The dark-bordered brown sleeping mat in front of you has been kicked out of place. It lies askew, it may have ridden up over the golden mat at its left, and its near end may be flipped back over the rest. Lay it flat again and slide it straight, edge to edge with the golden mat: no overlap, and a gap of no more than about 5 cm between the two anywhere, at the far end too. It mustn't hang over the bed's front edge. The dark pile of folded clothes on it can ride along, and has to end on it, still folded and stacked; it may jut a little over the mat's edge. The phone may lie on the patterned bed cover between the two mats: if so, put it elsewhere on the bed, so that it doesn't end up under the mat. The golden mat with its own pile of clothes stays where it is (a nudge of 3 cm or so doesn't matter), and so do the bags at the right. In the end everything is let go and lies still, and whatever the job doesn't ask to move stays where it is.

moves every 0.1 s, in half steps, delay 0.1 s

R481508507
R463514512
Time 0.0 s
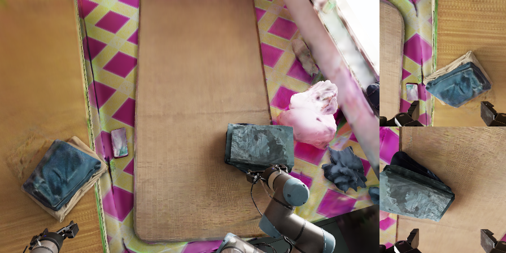C568 R576797329488588546404502472087 L388796273486587547404500471087

R425530525496500499500
R393544536494502498500
R354560547492502498500
R324570557492502500500
R303578563492502500500
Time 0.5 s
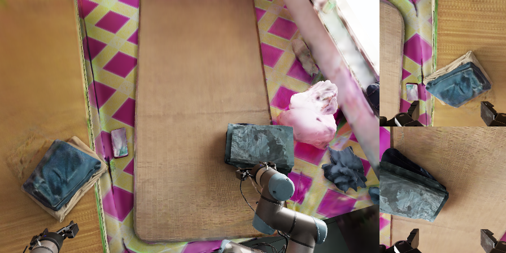C568 R562803334489589544404502472087 L388796273486587547404500471087

R289584567490502499500
R283586568490502497500
R280586569490502497500
R278586568490502497500
R278586568492504498500
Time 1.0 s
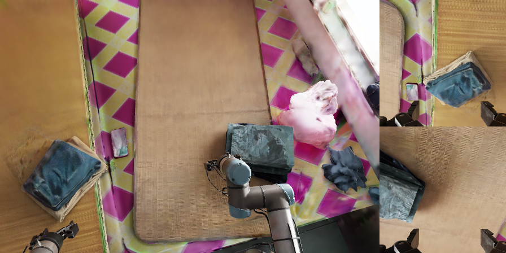C568 R531816344490592539404501473087 L388796273486587547404500471087

R278588570492504498500
R278588570492504498500
R278588570490502497500
R278588570490502499500
R278588568490502499500
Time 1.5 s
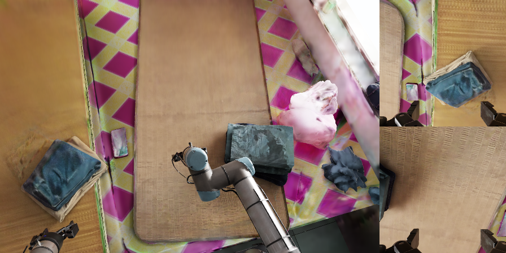C568 R498828355492593535403501475087 L388796273486587547404500471087

R278588568490502499500
R278588568490502497500
R280590569490502497500
R280594569490502497500
R283596568489504496500
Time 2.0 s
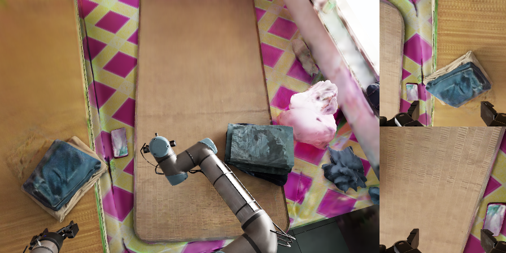C568 R469840365493595530403501476087 L388796273486587547404500471087

R290608565488504498500
R295620563486504498500
R308638561488504498500
R317652557488502498500
R340660552490502497500
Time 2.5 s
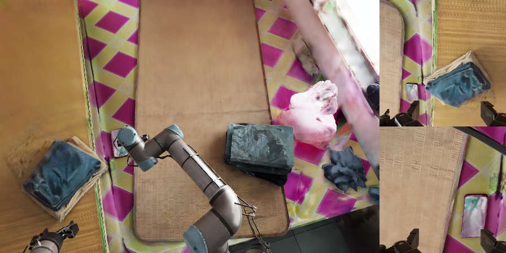C568 R435858376495597524402500478087 L388796273486587547404500471087

R359664545492502498500
R386656536492502498500
R408646528494502498500
R431624521
R447604515
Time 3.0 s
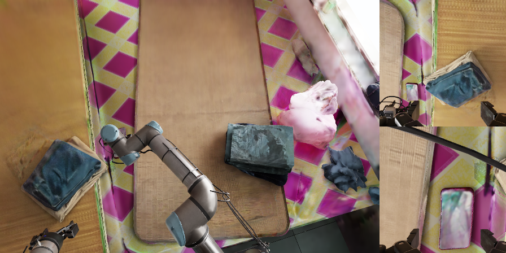C568 R417881383496598520402501479087 L388796273486587547404500471087

R462578509496500499500
R473558506
R482538503
R489522501
R494512500
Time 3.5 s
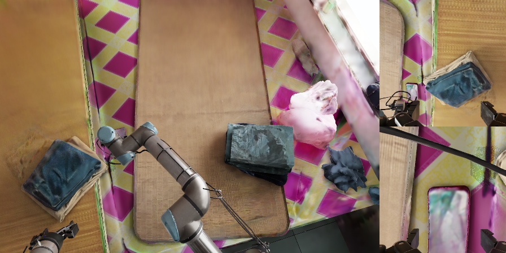C568 R412890384497598519402501479087 L388796273486587547404500471087

R496508499
R499504498
R499504498
hold
hold
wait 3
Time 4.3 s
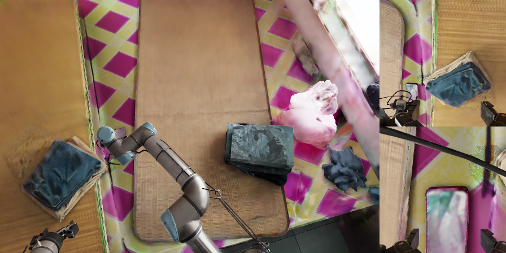C568 R412891384497598519402501479087 L388796273486587547404500471087

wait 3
R501508502498500506500
R501516504498500512500
R501530509496502520500
R502534513496502528500
R502536513495502530500
R502538513495500530500
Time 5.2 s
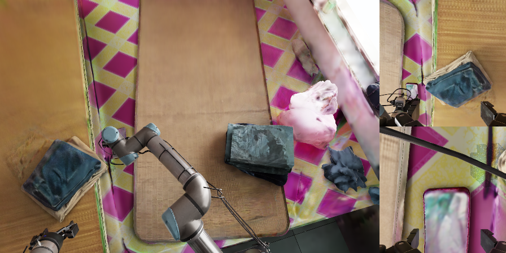C568 R412896384490598517402494479087 L388796273486587547404500471087

R503532509496500526500
R502526507495500522500
R501520504497500516500
R501514504499500510500
R501510504500500506500
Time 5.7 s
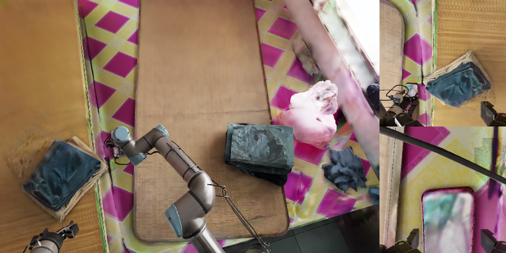C568 R412903385478596514404481480087 L388796273486587547404500471087

R499506504
R499506502
R499506502
R498508501
R496508501
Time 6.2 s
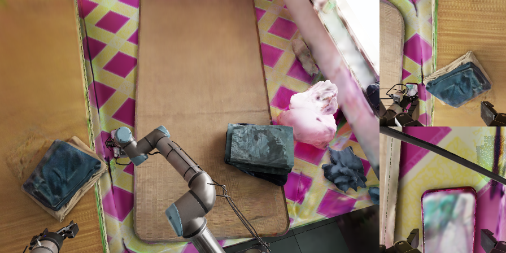C568 R412904385476596515404479480087 L388796273486587547404500471087

R492508500
R490506499501500496500
R490504499503500490500
R492506500503500484500
R496508501504500480500
